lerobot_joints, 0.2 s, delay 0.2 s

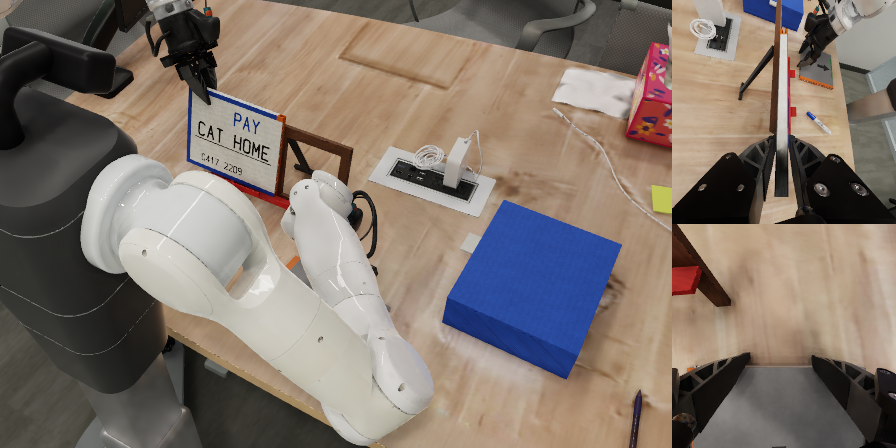R joints 97 41 -126 -120 110 38 -78, 333 -207 16, 30 -4 -95, -12 -99 0, 78. L joints -17 -57 43 -59 -66 11 -79, 470 156 204, -25 -49 -84, -96 1 29, 12. Camera -346 -552 1009, 59 31 -74, 47 -88 0
{"right_j1.pos": 97.3, "right_j2.pos": 40.7, "right_j3.pos": -126.4, "right_j4.pos": -119.7, "right_j5.pos": 110.3, "right_j6.pos": 38.3, "right_j7.pos": -78.1, "right_grip.pos": 96, "left_j1.pos": -17.0, "left_j2.pos": -56.7, "left_j3.pos": 43.4, "left_j4.pos": -59.1, "left_j5.pos": -65.9, "left_j6.pos": 10.9, "left_j7.pos": -78.6, "left_grip.pos": 15}

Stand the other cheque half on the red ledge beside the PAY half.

{"right_j1.pos": 92.1, "right_j2.pos": 33.2, "right_j3.pos": -125.3, "right_j4.pos": -125.8, "right_j5.pos": 117.7, "right_j6.pos": 35.3, "right_j7.pos": -79.0, "right_grip.pos": 96, "left_j1.pos": -16.9, "left_j2.pos": -56.7, "left_j3.pos": 43.4, "left_j4.pos": -59.0, "left_j5.pos": -66.0, "left_j6.pos": 10.9, "left_j7.pos": -78.5, "left_grip.pos": 0}
